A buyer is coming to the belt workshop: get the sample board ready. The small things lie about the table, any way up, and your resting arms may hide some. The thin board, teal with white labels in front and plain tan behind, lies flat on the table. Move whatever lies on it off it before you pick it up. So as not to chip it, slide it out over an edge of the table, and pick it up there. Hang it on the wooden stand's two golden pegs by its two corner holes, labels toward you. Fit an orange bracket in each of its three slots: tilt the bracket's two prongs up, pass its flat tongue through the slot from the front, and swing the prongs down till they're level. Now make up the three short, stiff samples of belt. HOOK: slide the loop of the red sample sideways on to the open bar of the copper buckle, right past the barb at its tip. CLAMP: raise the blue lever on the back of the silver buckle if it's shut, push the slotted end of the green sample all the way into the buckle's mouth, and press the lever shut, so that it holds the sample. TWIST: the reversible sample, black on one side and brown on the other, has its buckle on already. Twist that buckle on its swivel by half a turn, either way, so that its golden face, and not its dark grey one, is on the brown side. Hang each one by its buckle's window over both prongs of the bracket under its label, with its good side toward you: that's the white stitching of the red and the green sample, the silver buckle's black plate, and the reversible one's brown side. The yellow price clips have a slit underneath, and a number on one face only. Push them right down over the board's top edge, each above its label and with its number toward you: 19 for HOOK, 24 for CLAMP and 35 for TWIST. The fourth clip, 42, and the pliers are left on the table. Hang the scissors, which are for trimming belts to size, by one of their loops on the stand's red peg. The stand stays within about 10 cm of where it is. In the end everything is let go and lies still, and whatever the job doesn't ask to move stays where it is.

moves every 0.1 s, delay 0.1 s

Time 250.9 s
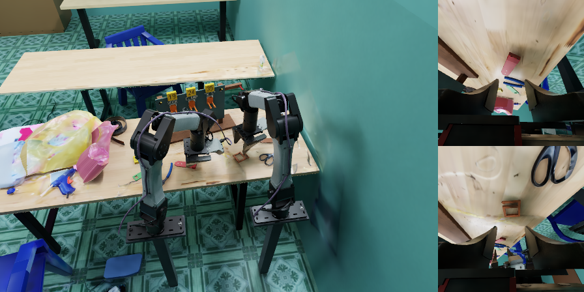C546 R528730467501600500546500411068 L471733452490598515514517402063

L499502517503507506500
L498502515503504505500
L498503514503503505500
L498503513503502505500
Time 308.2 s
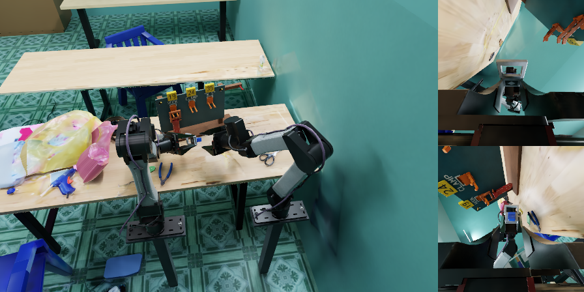C546 R487710460440547565511585449053 L477715464580524555489416553038

hold
hold
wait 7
R497500504501501501493
R494502508501502501493
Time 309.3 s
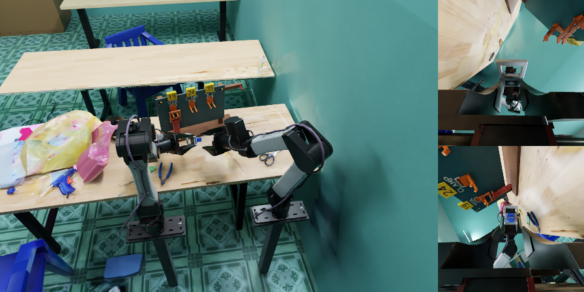C546 R487711460440547565511585448052 L477715464580524555489416553038

R489502513501502502489
R484497518503501503493
R485493517504501504500
R487488515504501504500
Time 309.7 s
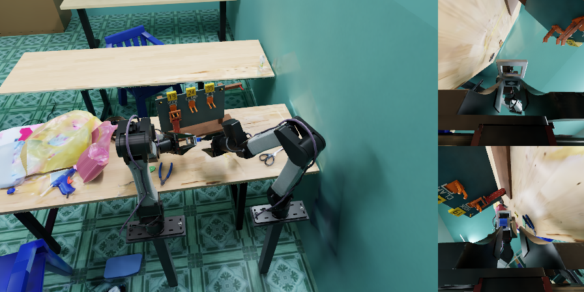C546 R486717461442552563514582445040 L476715464579525556489416553038

R490485511504501504500 L502497496
R492484509504501503500 L504496495501503498490
R492484509504501503500 L504496495501503498490
R492484509504501503500 L504496495501503498490
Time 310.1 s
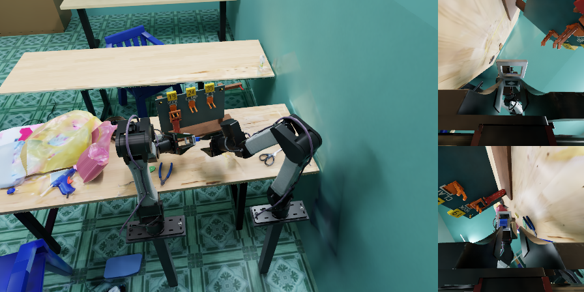C546 R485718462442551563514583445040 L475716465577526558488416553038

R493484509504502503500 L504496495501503498490
R493484509504502503500 L504496495501503498490
R493485509504501503500 L504497495500503498490
R494487507503501503500 L504499494500504498490
R496490505503501503500 L505499493499504499490
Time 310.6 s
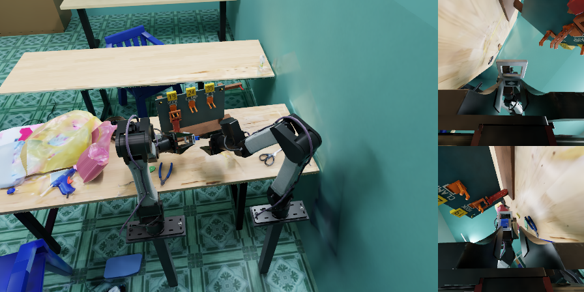C546 R484716464442550564513583446039 L475715466577525559487416552038

R497493504502501502500 L505500493500504499490
R497493503 L505500493500504499490
R497493503 L505500493500504499490
R497494503 L505500493500504499490
R497494503 L505500493500504499490
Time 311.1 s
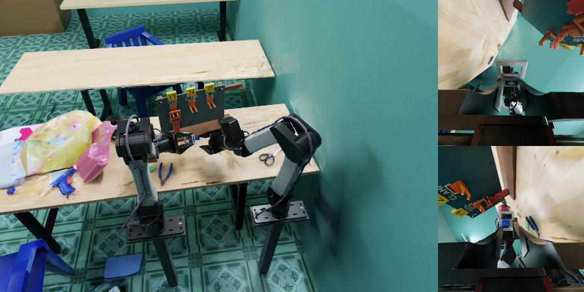C546 R484716464442550564512584447039 L475715466577525559487416552038

R497494503 L505500493500504499490
R497494503 L505500493500504499490
R497494503 L505500493500504499490
R497494503 L505500493500504499490
R497494503 L505500493500504499490
R497494503 L505500493500504499490
R497494503 L505500493500504499490
R497494503 L505500493500504499490
R497493503 L505500493500504499490
R497494503 L505500493500504499490
R497494503 L505500493500504499490
R497494503 L505500493500504499490
R497494503 L505500493500504499490
R497493503 L505500493500504499490
R497494503 L505500493500504499490
R497494503502501502467 L505500493500504499490
R497494503502501502467 L505500493500504499490
R498498500501500501481 L505500493499504499490
R499503497 L505500493499504499490
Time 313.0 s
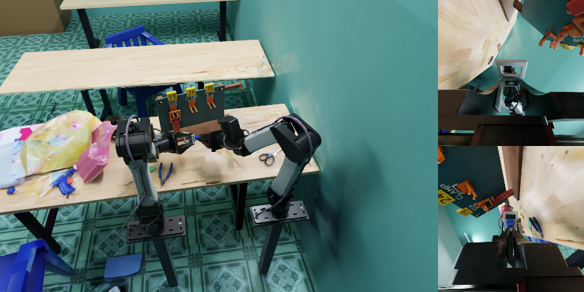C546 R484713466442547567510585448004 L475715466577525559487415552038

R499502497 L505500493499504499490
R499502496 L504500495499503499490
R500502497 L497503502498497501490
R501502497 L494504506498495502490
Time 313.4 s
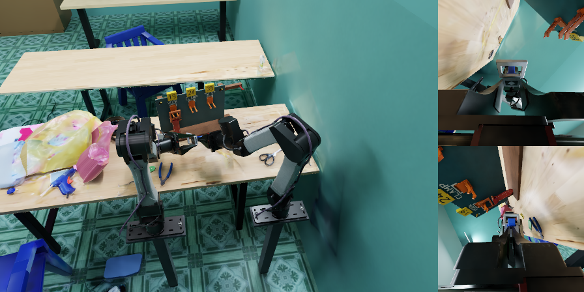C546 R483714465442547567509585449004 L478714463582522553489415552038

R501502497 L494504506498495502490
R501502498 L494504506499495502490
R501502498 L494503506500495502490
R501502498 L494502507500495502490
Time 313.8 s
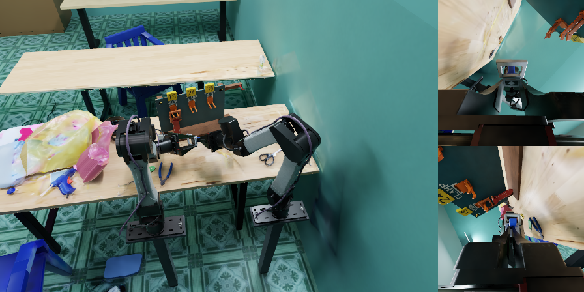C546 R483714465442547567509585449004 L478714462582523552489416553038

R501502498 L495501507501495502490
R501502498 L496501507501496502490
R501502498 L496500507501496502490
R501502498 L497499506501497501490
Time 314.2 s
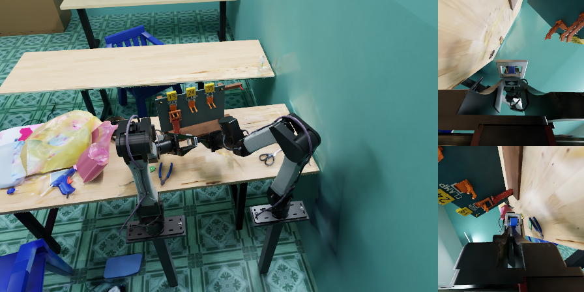C546 R483714465442547567510585449003 L478715462581524553489417554038

R501502499 L498499505
L498498503
L499498502
L499497502
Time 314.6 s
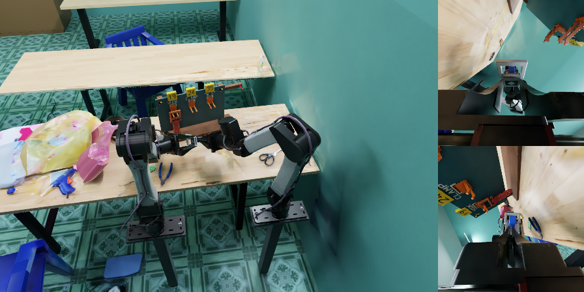C546 R483714465442547566510585448003 L477716463580524555489417554038

L499497502
L499497502
L499497502
L499497501
L500497501
L500498501
L500498501
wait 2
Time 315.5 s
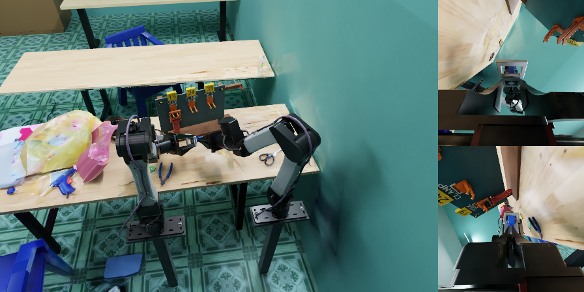C546 R483714465442547566510585448003 L477715464580524555488416553038

hold
R502505498498500498522
R504510496496500496522
R514503484496500496514 L501502498499501500490
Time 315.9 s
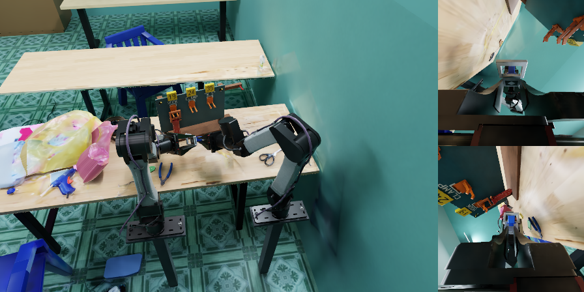C546 R483714465442547566510585448018 L477715464580524555488416553038

R524497472496500497500 L502505496497502500490
R522497473501495492500 L499501494494503500490
R513502481506491488500 L496496493492504500490
R500507491518482475500 L490489490491504500490
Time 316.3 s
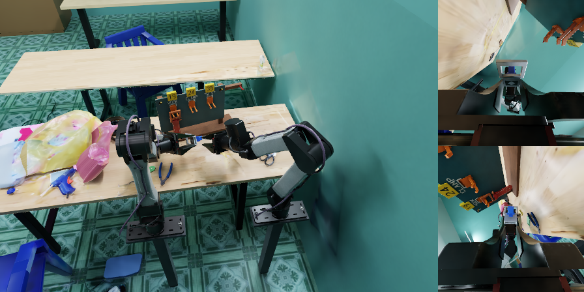C546 R488710459441545566511586451025 L476715464580525555489417554038

R494506493529474464500 L486483487492505500490
R491505493537467459500 L486485478491507498490
R486503492540462457500 L489488471490509496490
R484503491541460456505 L485499467487508493490
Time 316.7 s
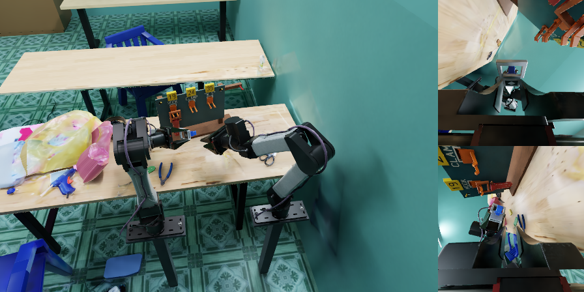C546 R487711457438544565542589481025 L470708464579527554490417555038

R484504490542459456505 L479505467486506490490
R487502492543460456505 L477510473488503490490
R489501494544460457500 L480512477491502489490
R490500495545461456500 L492512481492503490490
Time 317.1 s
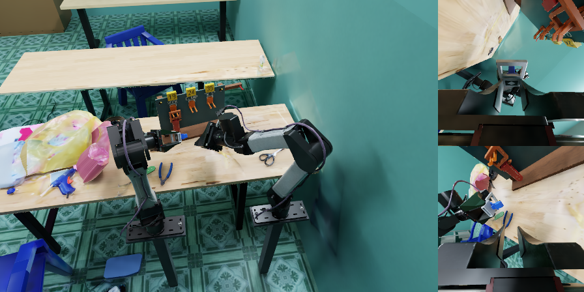C546 R482710454430542558568564536031 L461707459580527553487421560038

R491500497545462456500 L501508484493504491490
R491500497546463456500 L506503487495505493490
R493500499546464456500 L507502489495504493490
R495499501546465455505 L506502490495503493490
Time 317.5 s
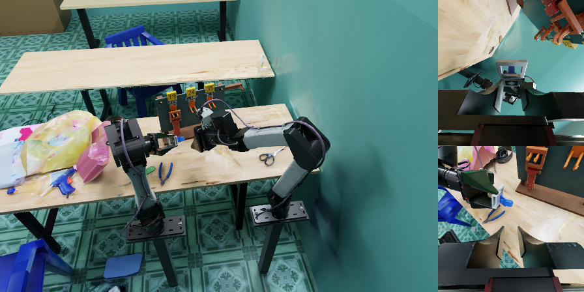C546 R477708452425543550560512579032 L459709457581526553486421560038

R496497505547467454505 L506503491494503493490
R495495506548467454500 L505504491493503494490
R495495505548467455500 L505504492494502495490
R490492502542471462500 L503502495496501497490
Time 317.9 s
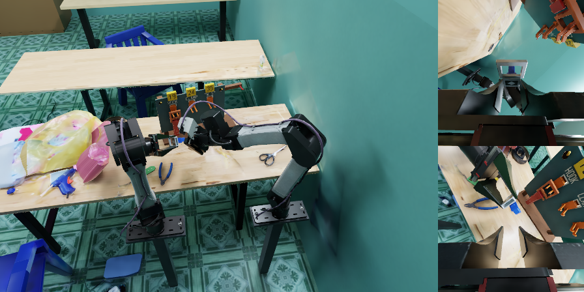C546 R473706450424548544523456587036 L459709456583524551484424562038

R485488500537475469500 L502500497
R489490502526484478500 L501501498
R496494504516492485500 L501501499
R503498506509498490500
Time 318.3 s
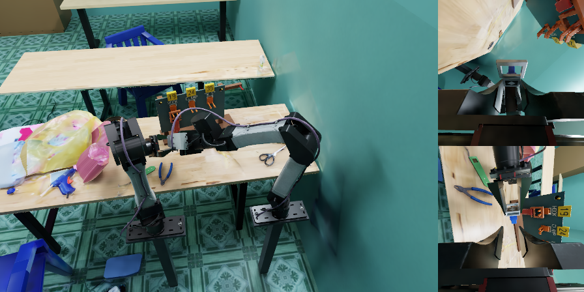C546 R468704449425551542490428569036 L460709455584523550483425564038

R503499506505500492500
R502499505503500494500
R502499504503501494500
R502500503502501496500
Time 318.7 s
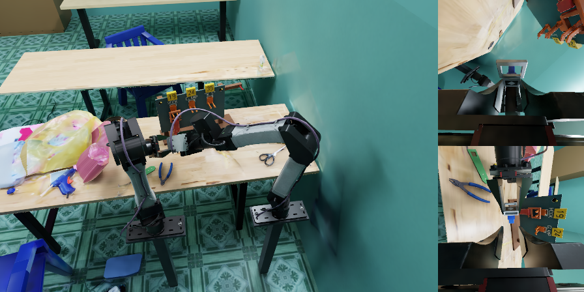C546 R468703450426552543485425565036 L460710455584523550482425564038

R502501501501501497500
R501502500
hold
hold
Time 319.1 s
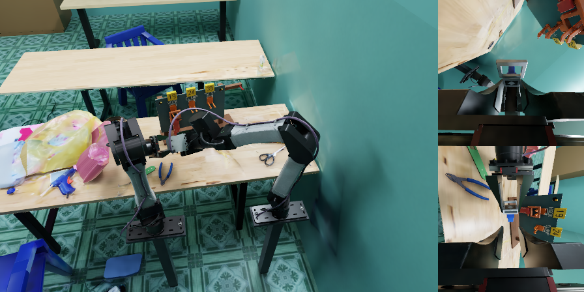C546 R469704450429554545483425564036 L460710455584523550482426565038

hold
hold
L498485499500499501490
L495471497500497501490
R498501495497497501500 L489443497507494505490
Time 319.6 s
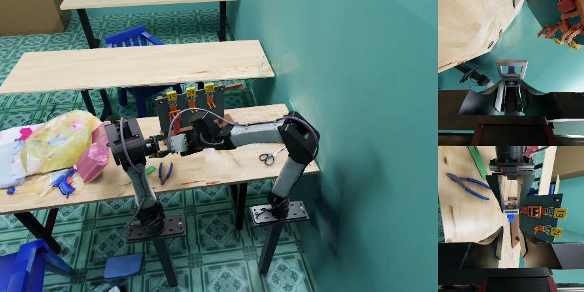C546 R469704450429554545483425564036 L460709454584523550482426565038

R496504491495495501500 L482421500514491508490
R486512485486489501500 L473412503519487513490
R477519479477484502500 L468416504520484515490
R465526474466480502500 L464424503521482517490
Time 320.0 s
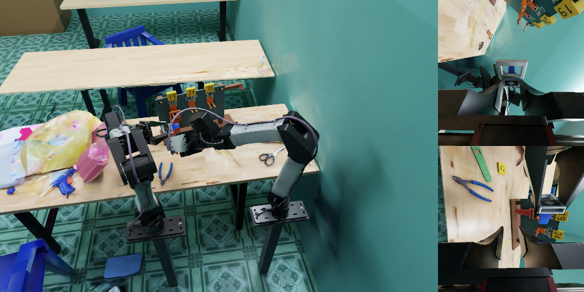C546 R467705448427556538479428566036 L455685454577520561484414549038

R460531471458478501500 L461428504524480519490
R462530471455479501500 L464427496525480521490
R467527469453480501500 L467424489526480523490
R473524470455482501500 L474434489523483521490
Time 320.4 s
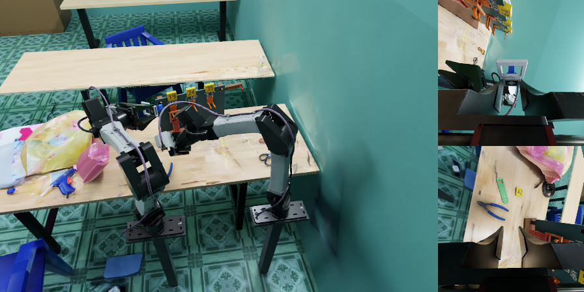C546 R452712444423563504465452581036 L443663452561516578492404526038

R475520473456483500500 L479448491518485518490
R474518477460485500507 L486470498511490512490
R472517480462487499507 L489482502507493508490
R470516484467489498508 L493487504505495507490
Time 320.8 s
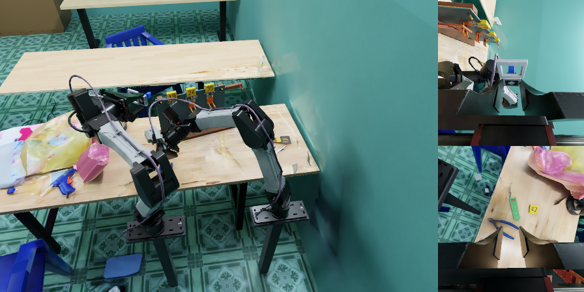C546 R440718441424559472453481586041 L438650448550511586501401512038

R468514488470490498505 L493488504505495507490
R470517494476492498507 L493488504505495508490
R472521496480493498505 L493488504505495508490
R482523496484494497505 L494489504505496507490
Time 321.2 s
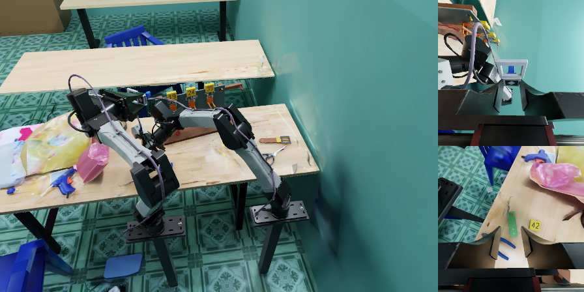C546 R425722443426551456446495584050 L438649449549511586502401512038

R489523496486496496500 L495494503504497505490
R499517491488497496500 L497498502502498503490
R504510489489497496500 L498499501
R507506488490497497500
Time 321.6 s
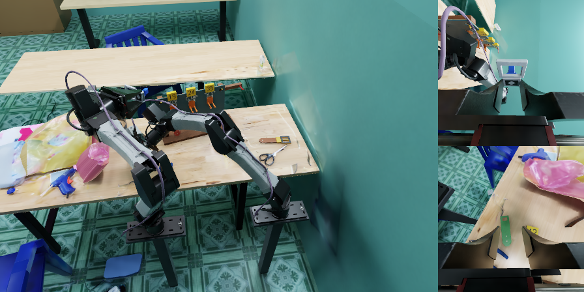C546 R419728445427549452445499583053 L437647449546511588507401509038

R507505488490497497500
R508508488490498497500
R508509488491498497500
R507509490492498497500
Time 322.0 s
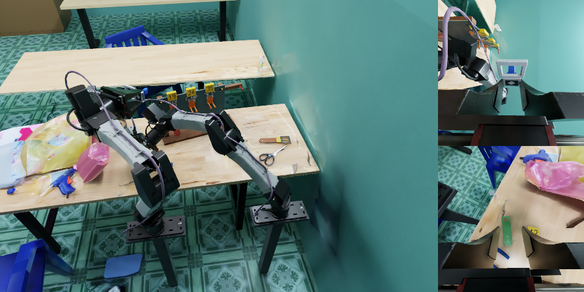C546 R419727444428548450444501583053 L436647450545511588507401509038

R506510493493499497500
R506510495495499497500
R504507498497500498500
R503503500
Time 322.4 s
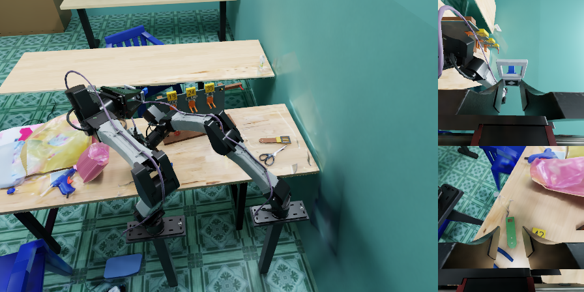C546 R420729442430547446442507581053 L436647450545511588507401508038

hold
hold
R499498501
R499498501
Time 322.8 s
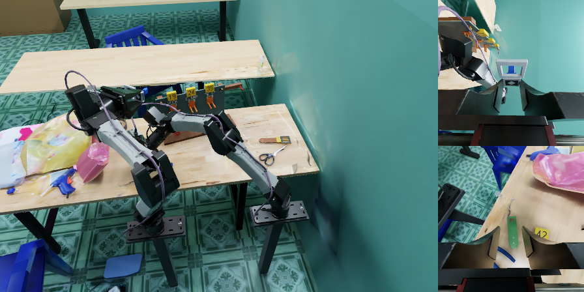C546 R421730441430547445442509581053 L436647450545511588507401508038

R499498501
R499497502
R499497502
R499497502
R499497501
R500503505505498502500
R501509509508496504500
R502519510510495504500
R504528510509494503500
R505535508507495500500
R506539507504496499500
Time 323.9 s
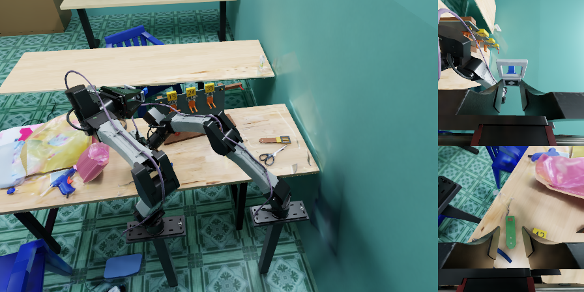C546 R420732442431547445438501579053 L436647450545511588507401508038

R506531506503498498500
R505521505
R504513505
R503510506
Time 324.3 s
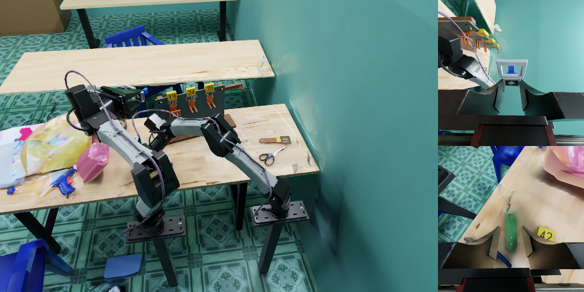C546 R422740442433549444436502577053 L436647450545511588507401508038

R502507507
R502507507
R502507507
R502507507
R501506507
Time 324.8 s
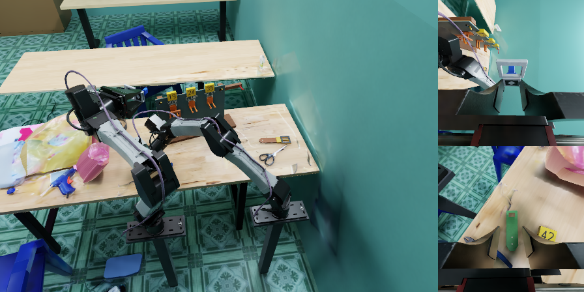C546 R422740442434549444436502577053 L436647450545511588507401508038

R501506506
R500506503
R500504501
hold
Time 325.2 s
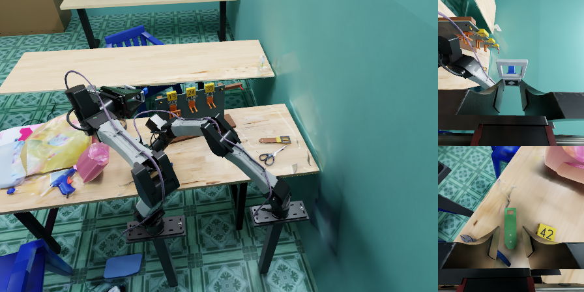C546 R422742443433550445436501577053 L436647450545511588507401508038

hold
hold
R499499500500500500463
R499499500500500500463
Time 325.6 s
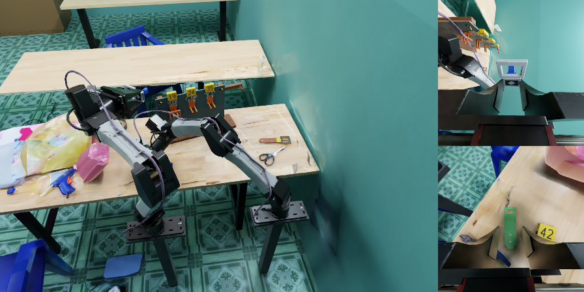C546 R422742443433550445436500577046 L436647450545511588507401508038

R499499500500500500478
R499499499499500500489
R499499499499500500489
R499499499499500500489
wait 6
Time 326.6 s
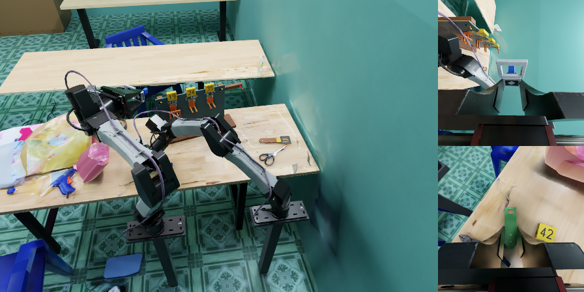C546 R422742444433550445436500577029 L436647449545511588507401508038

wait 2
R499482492
R499466485499499500490
R498455482
R498444479
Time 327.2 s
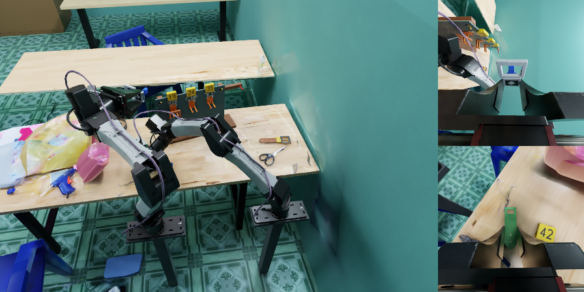C546 R422742443433550445437501577029 L436647449545511588507401508038

R499444479497500500490
R500448483496502499490
R513453489486508491490
R524457491477514484490
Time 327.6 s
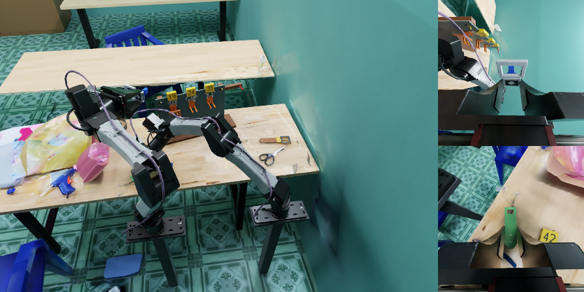C546 R422737439435550443438508578029 L436647449545511588507401508038

R533447485465519476490
R539434480456522472490
R542425478452525469490
R542423476450526466490
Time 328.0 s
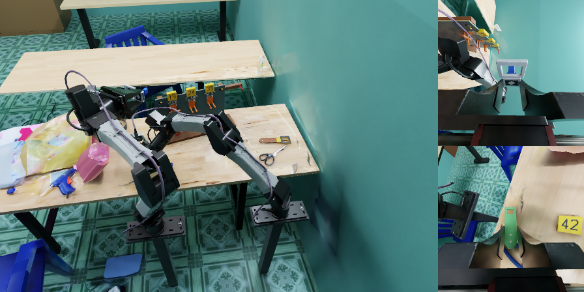C546 R429731436437549440459545579029 L436647449545511588507401508038

R540424474449526463490
R539425473448526462490
R538426475447526460490
R537424477446525459490
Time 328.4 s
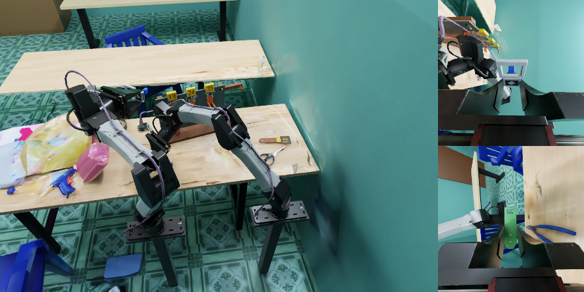C546 R439715432437543436501583555029 L436647449545511588507401508038

R533423481447525459490 L499501500499499499490
R533423481446524459490 L499501501
R530425483447523459490 L498519509491499491490
R528427486447522460490 L497536517483499484490
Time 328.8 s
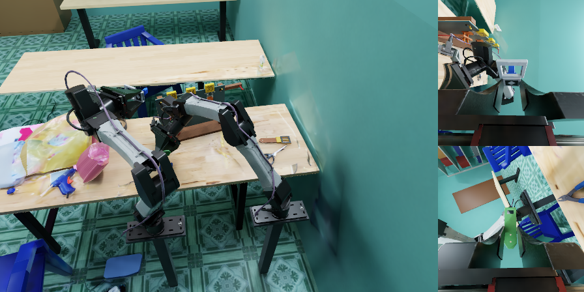C546 R446700430437539433546588507029 L436647449545511588507401508038

R525434492450521463490 L498561524473498476490
R523440495452520464490 L498582530464496470490
R522446498455518467490 L503593526458494468490
R521450499458517470490 L507594520456493470490
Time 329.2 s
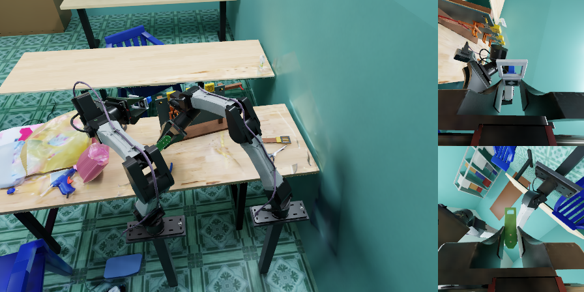C546 R450687431435533431571560462029 L437662455549519585487405529038

R520455500462516473490 L512593513456493473490
R518459501466516475490 L516593508457494475490
R517463508475517482490 L521593499457495478490
R517468515482518487490 L525592492457496480490
